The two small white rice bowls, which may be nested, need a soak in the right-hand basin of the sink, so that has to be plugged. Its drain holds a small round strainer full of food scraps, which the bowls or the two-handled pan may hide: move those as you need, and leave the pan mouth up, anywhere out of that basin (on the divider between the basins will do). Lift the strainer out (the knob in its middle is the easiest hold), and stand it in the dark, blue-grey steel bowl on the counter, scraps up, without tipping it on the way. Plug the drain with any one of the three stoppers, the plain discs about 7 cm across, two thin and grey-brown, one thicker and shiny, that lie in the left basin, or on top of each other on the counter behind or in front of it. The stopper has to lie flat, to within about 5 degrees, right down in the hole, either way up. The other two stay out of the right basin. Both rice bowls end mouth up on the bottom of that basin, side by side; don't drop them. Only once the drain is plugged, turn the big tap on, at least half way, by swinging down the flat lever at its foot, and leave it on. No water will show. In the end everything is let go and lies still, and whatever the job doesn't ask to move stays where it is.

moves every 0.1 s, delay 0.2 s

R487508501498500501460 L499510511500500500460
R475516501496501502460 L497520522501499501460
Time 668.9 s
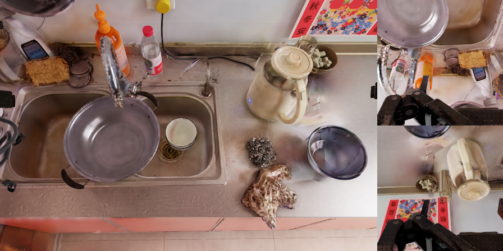C564 R591605315500586551400500501087e573566165 L410610314501588547400501500088e420564165

R470519503496501502460 L497524528501499501460
R473517503496501502460 L497522527501499501460
R473518503496501503462 L497519525501499501460
R470519503496501503471 L496522527501499501460
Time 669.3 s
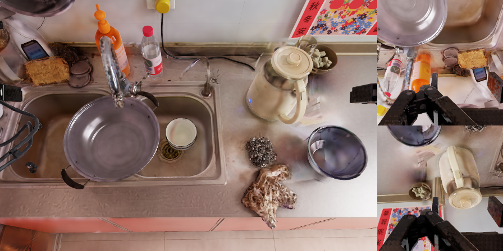C564 R582611316499588547400498502062e574565166 L409618322500588548400500499062e420557172

R470519503496501503480 L497524529501499501460
R470519502496501503489 L497523528501499501461
R470518503496501502500 L497522528501499501470
R470519504496502502500 L497522528501499501479
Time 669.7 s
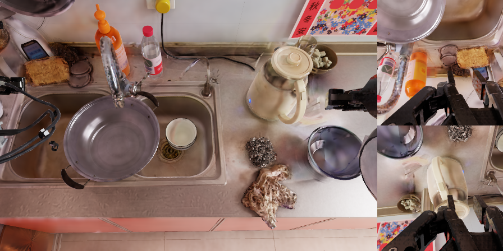C564 R570619316495591541400494503029e575561170 L408627333498587549400499498025e419548186

R470519503495502503500 L496522528502499501488
R470519503496501503500 L496522528
R470518503496501503500 L497523527501499501500
R469519503496501502500 L497523528
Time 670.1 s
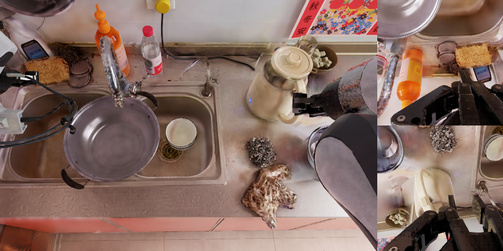C564 R558627317493594535401490506028e576556176 L406637344496587550400497496000e419541204

R470519503495501502500 L498522529501499501500
R470518504496501503500 L497522529
R470518503496501503500 L497523528502499501500
R470519503496501503500 L497523527
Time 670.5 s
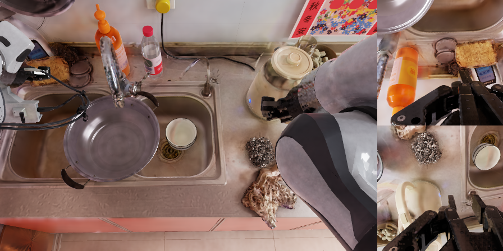C564 R546635318490595529401487508028e576550184 L405647355494586550400496495000e419538223

R469519503495501502500 L497523527501499501500
R469518504496501503500 L497522528501499501500
R469518503496501503500 L496522529
R470519502496501503500 L496523528501499501500
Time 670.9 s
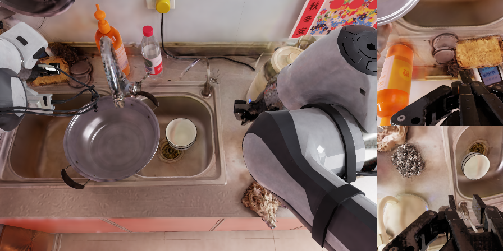C564 R533643319487597522402484510028e575544195 L404656366492585552400495494000e421540241

R470519503495502502500 L497523528
R469519504496502503500 L497522528501499501500
R469518503496501503500 L495523528
R470519502496501503500 L497523528
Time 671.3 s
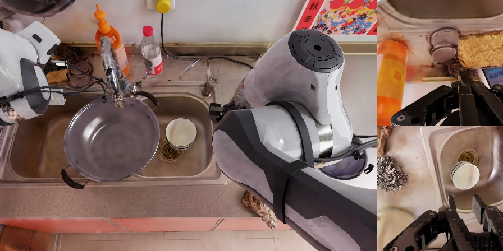C564 R519652320483597516403481514028e572540210 L402667378490585552401493492000e423546260

R470518503495501503500 L497522528
R469519504495501503500 L497522528
R469519503496501503500 L500522529
R469519502496501502500 L501522529
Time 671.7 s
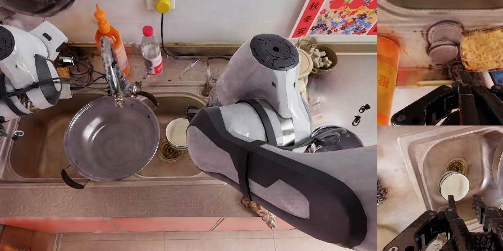C564 R509659320480597510404479516028e569539222 L401676388490585552401493492000e422553272

R470519502497501502500 L502521530
R470518504 L505520530
R471518503499500501500 L506520528
R482511501 L503512517
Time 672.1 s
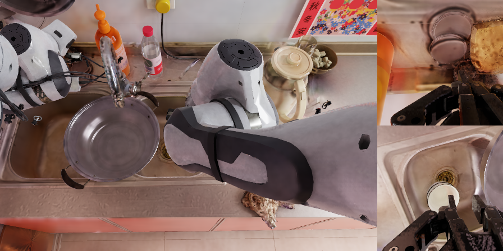C564 R496666321477597505405476519028e565539235 L402685399490584553401493492000e422562282

R486508503 L501507512
R487508502 L502504509
R483511501 L503507511
R487510502 L502508509
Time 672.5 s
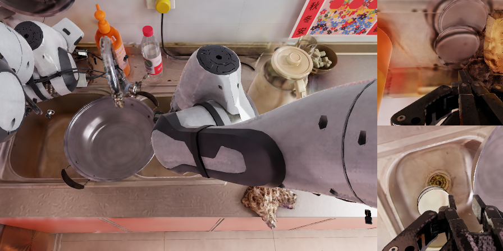C564 R489671322476597504405476519028e563541244 L404690406490584553401493492000e423568288

R494503502 L500504505
R494502501
R494503500
R493505501
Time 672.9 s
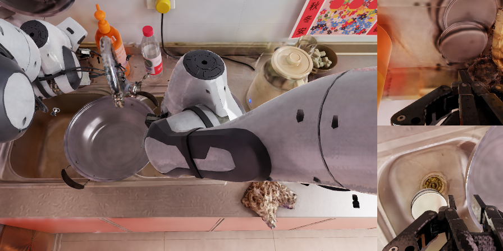C564 R484674322476597504405476519028e561543249 L405692409490584553401493492000e424571290

R493505501
R493504501
R493504501
R496504502
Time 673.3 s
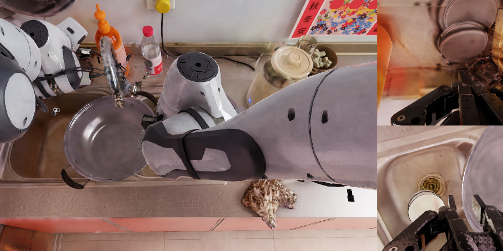C564 R481676322476597504405476519028e560544251 L405692409490584553401493492000e424571290

R498502502
hold
hold
hold
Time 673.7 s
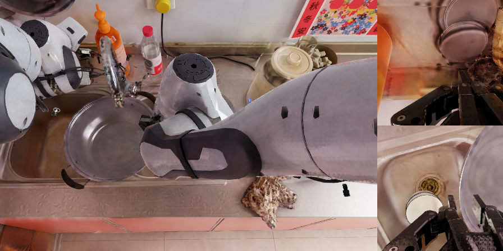C564 R480677322476597504405476519028e560544253 L405692409490584553401493492000e424571290

hold
R497511500 L500500498499507502540
R494521501 L500501496497514504540
R492525502 L498501494496517504540
R494520504 L498500493496517505540
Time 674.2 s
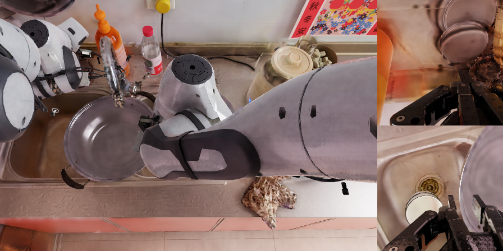C564 R480679322477597504405476519028e559545254 L405692409491585552400491499006e422571290

R495515502 L502500494496518505540
R495516501 L502501494496518504540
R496516501 L499500494496518504538
R497513503 L498500494496518505529
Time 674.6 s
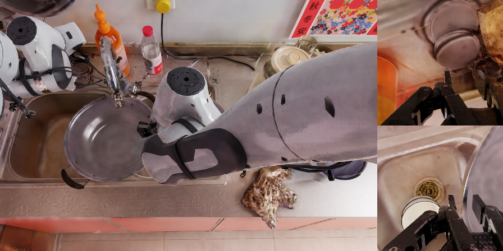C564 R477688323477597504405476519028e556549261 L405693406498588548405484525041e414569288

R498506502500500500471 L502500495496518504521
R498501501500500500471 L503500495496518504512
R499499500500500500474 L498500495496518504500
R500499500500500500483 L499501495496518505500
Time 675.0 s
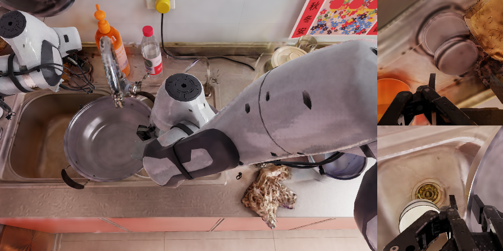C564 R476692323476597504405476519016e554551265 L405694403504591542418479554075e407569286

R501500499500500500489 L502500496496518505500
R501500499500501500489 L501501496496517505500
R501499498500501501489 L500501495496518504500
R501497498501500502490 L499501495496518504500
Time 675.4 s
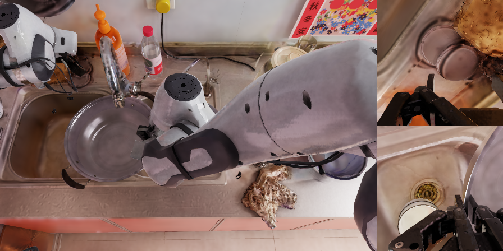C564 R476692323476597504405476519011e554551265 L404694401506593535435477572075e403569285

R499489491502500507490 L500501496496516504500
R498484486502500510490 L501500497497513504500
R499482484502499510490 L502500498498511502500
R498489492501499505490 L500500499499506501500
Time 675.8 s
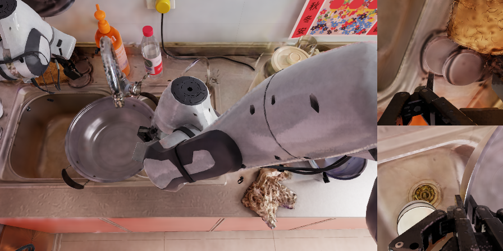C564 R476689320469595506407468519011e556550263 L404695399508596527458479588075e400569285

R495489497502500504490 L499501499499507501500
R494490496501501504490 L501501499498509502500
R496489494501500504490 L501500499498508502500
R498491496502500503490 L499499499499507502500
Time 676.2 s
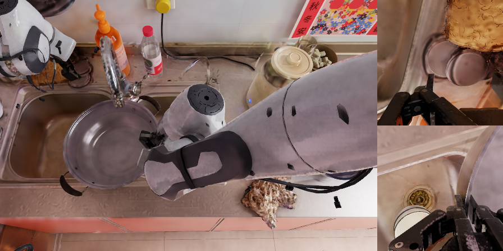C564 R475686316463593506409463519011e560547261 L404695398508597523469480593075e400570285

R497492498502500503490 L500500499499505501500
R497494499 L500500497498510502500
R498495502 L500500496496517504500
R497495504 L500500496496517504500
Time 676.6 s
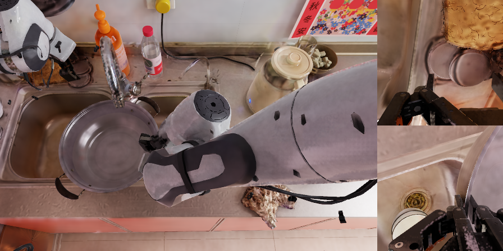C564 R476684314461592507410460518011e562547260 L404695397507598521478481596075e400570285

R496496502 L500501497497515504500
R496496502 L500501498498509502500
R497496502 L501500499499503501500
R498497502
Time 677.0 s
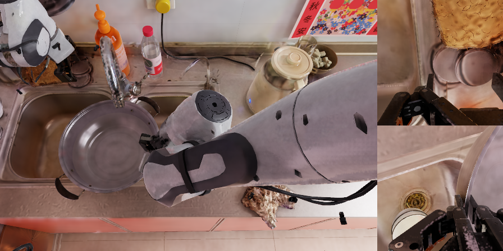C564 R476684314461592507410460518011e562546259 L404696395505599514501486599075e399571285

hold
hold
hold
hold
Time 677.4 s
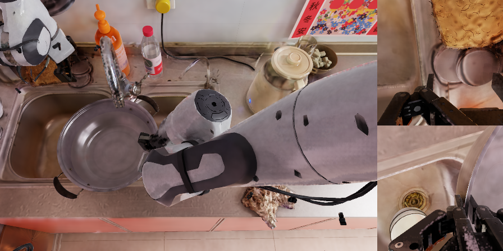C564 R475683315460591508410459518011e561546259 L404696395505599514502486599075e399572286

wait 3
R488500490 L500505507502502500500
R477500480 L500509514503504501500
R472500476 L500513517503504501500
R476500479499501500490 L500511514501503501500
R479501483 L500507511501502500500
R475500480 L500507509500502500500
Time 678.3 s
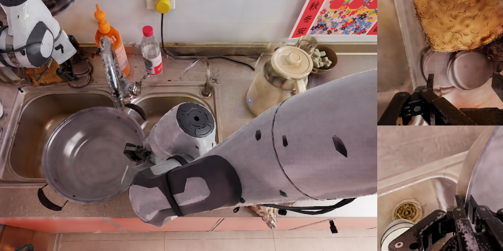C564 R465683306460591507411459518011e557547257 L404700400505598517508483598075e398575288

R472501476 L500508506
R473501478 L501509504498501501500
R475501480 L500507503497500501500
R474502480 L500505503
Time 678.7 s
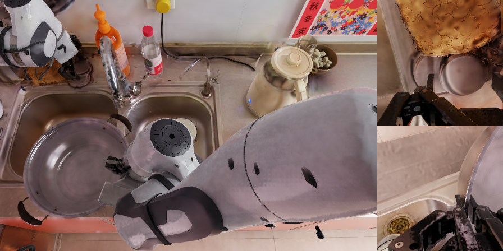C564 R456683297460591507411459518011e552547255 L404702402505598517509483598075e398578290

R474502480 L499504502
R474503480500500499490 L499504500
R484511489 L500502501
R495518498 L501502501
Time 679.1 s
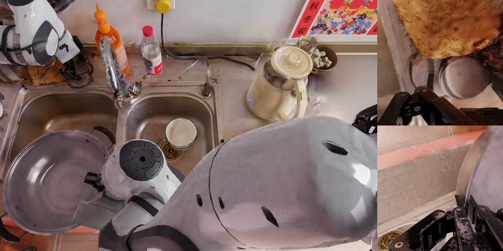C564 R443684286460591506410460518011e544549252 L404704402504599515509485598075e399580292

R502519505 L500501501499501500460
R500512503 L500501501499500500460
R498504500 L500501501499500500460
R499503500 L501502502500500500460
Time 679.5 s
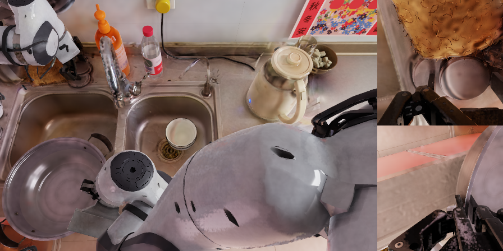C564 R442690286461592506410460519011e539552253 L404704402504599513510486599065e399580292

R501504501 L500501500500500500460
R500502501 L500501500500500500460
L501497497502500500490
L502492493504500500490
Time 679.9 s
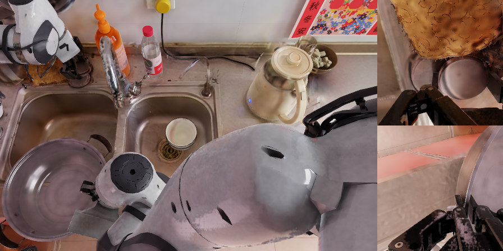C564 R442691285461592506410460519011e538553254 L404704403504599514510486599065e399580292

L503487479504500500490
L502482467
L502484469
L502485471500498499490
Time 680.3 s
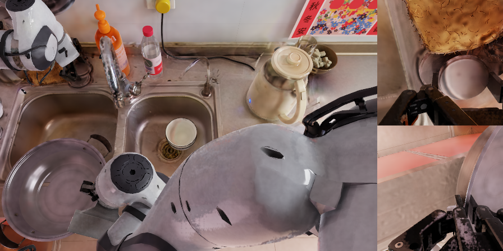C564 R442691285461592506410460518011e538553253 L405701398504598518510482598065e399575288

L502486470499495499490
L501484466499495499490
L500481466498492498490
L499482467498489497490
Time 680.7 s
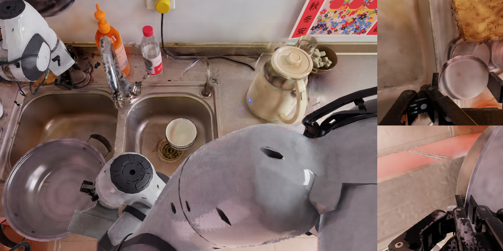C564 R442691286461592507410460518011e538553253 L405694384504598517505483598065e400564279

L497482467497487497490
L498481467497487497490
L499481468496487497490
L498482467497486497490
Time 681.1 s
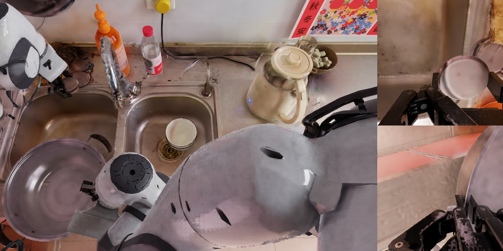C564 R442691286461592507410460518011e538553253 L404688373505599515488486598065e403555270

L498482467497486498490
L499482466497487498490
L499481467496487497490
L498483471497488497490
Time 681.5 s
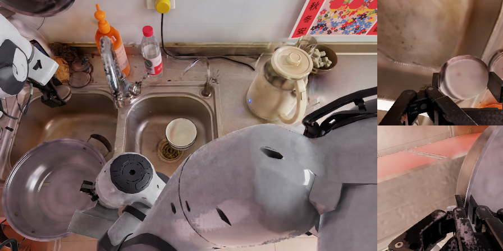C564 R442691286461592507410460518011e538553253 L403681361506599512467491594065e408548260

L498489480498493498490
L500493484498494499490
L501493485498494499490
L499491483498495499490
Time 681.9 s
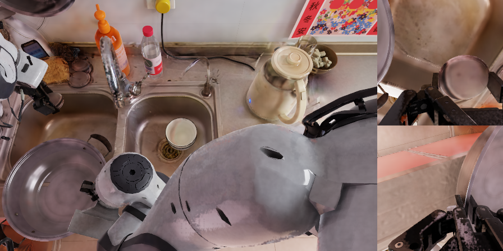C564 R442691286461592507410460518011e538553253 L402676351508599510453495588065e415543251

L500492485499495499490
L499495489499496499490
L499497491499497500490
L499496491498498500490
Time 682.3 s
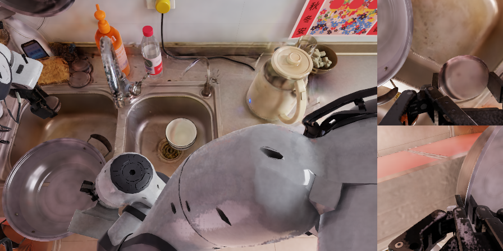C564 R442691286461592507410460518011e538553253 L402673346509599509446498584065e418541247

L500495491498497500490
L500496492
L500498493500499500490
L500498494500499499490
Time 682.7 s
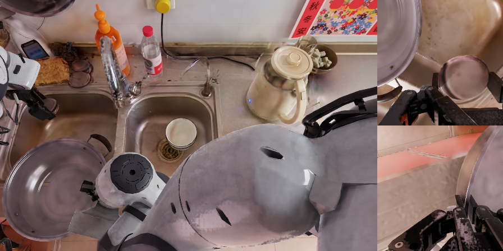C564 R442691286461592507410460518011e538553253 L402671344509599507443499582065e420540244

L499498496
L499499497
L500500497
L500500497
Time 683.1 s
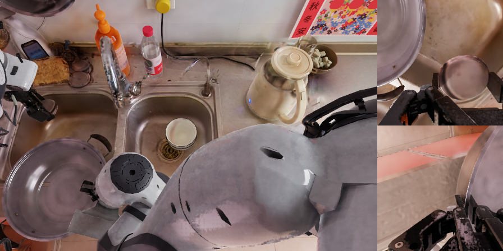C564 R442691286461592507410460518011e538553253 L401671343510599508442499581065e421540243

hold
hold
hold
hold
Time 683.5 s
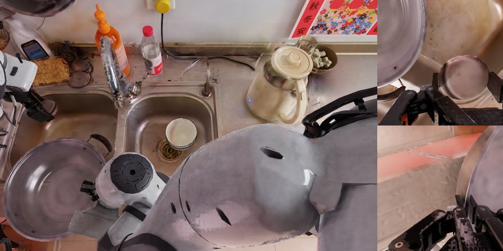C564 R442691286461592507410460518011e538553253 L401671342510599508442500581065e421540243

hold
R500500500500500500530
R500501500500500500530
R500501500500500501529
R500501500500500501521
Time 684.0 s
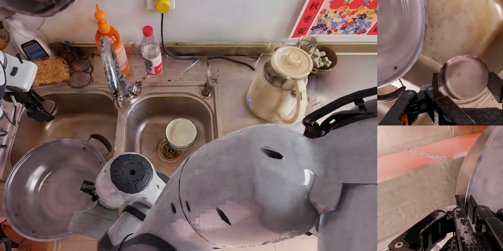C564 R442691286461592507410460518015e538553253 L401671342510599508442500581065e421540243

R500498500500500500513
R500495500
R503478500
R506464499
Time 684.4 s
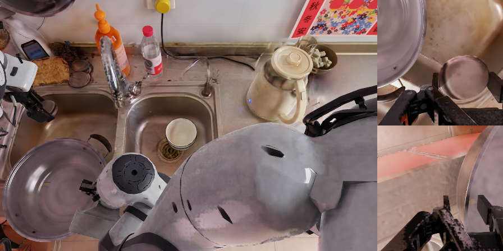C564 R442691286460592507410460518041e539552253 L401671342510599508442500581065e421540243

R518468504498506499500
R526481510498511498500
R531496516498514498490
R530497516498515498490
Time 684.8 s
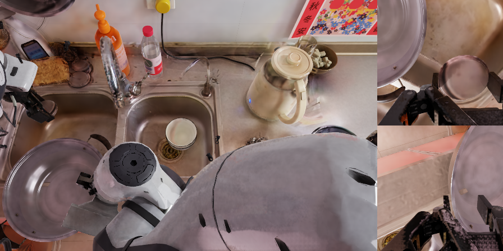C564 R446679287462592508411461524041e547546247 L401671342510599508442500581065e421540243

R530500517498515497492
R529503519498515497500
R526510521499516497500
R523513522499516498500
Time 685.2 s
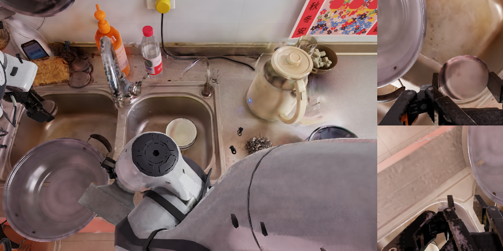C564 R459678295467594513418465545031e552544243 L401671342510599508442500581065e421540243

R519518521499515498500
R518520522498515498500
R516521523498515497500
R515520523498515497500
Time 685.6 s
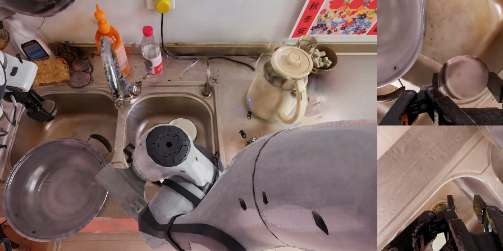C564 R469684304474595517430469564031e551545246 L401671342510599508442500581065e421540243

R515521522498515497500
R516522522499515498500
R517522523499515498500
R516522522498515498500
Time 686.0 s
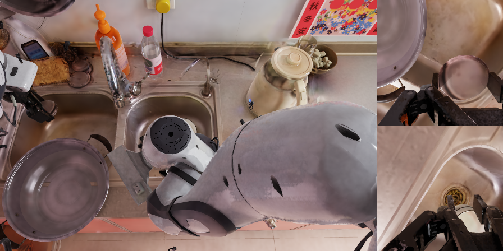C564 R477693313482597519446474580031e545548251 L401671342510599508442500581065e421540243

R516521522498516497500
R516521521498516497500
R517522521498513498500
R518522520498511498500
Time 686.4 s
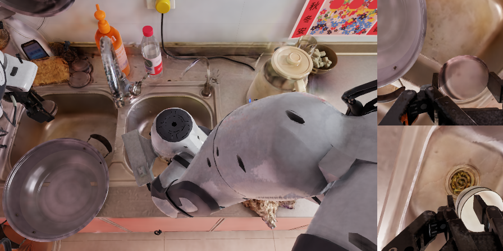C564 R485702322490598519465478591031e539553256 L401671342510599508442500581065e421540243

R517520520499510499500
R508512511500507499500
R506510508
R507510508
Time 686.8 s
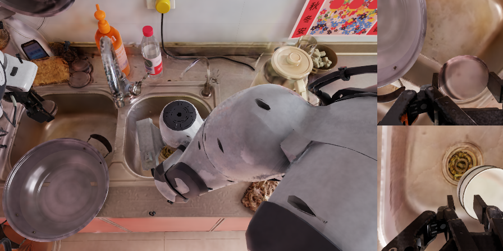C564 R492710330496598519480481596031e535559261 L401671342510599508442500581065e421540243

R509511511
R506510509
R503506505
R503505504
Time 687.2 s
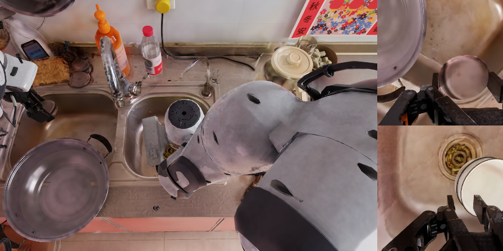C564 R496714334497598519481481596031e534561264 L401671342510599508442500581065e421540243

R503506504
R503506505
R502505504
R501503503
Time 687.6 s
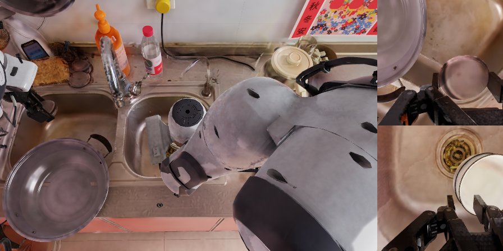C564 R497716335497598519481481596031e534563266 L401671342510599508442500581065e421540243

R501503502
R500503501
R500502501
R499501500
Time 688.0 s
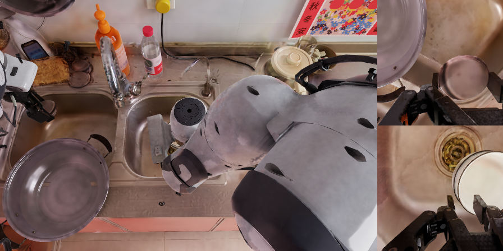C564 R498717336497598519481481596031e534563267 L401671342510599508442500581065e421540243

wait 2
R497511501
R495521503
R495526504
R496522505
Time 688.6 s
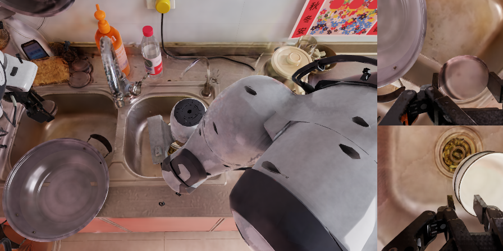C564 R497720336497598519481481596031e533566269 L401671342510599508442500581065e421540243

R498517504
R499517504
R499519504
R498518504
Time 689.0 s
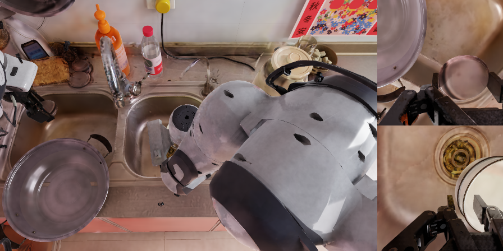C564 R497729338497598519481481596031e529573273 L401671342510599508442500581065e421540243

R498511503
R499505502
R499502501
R499502500499500500468
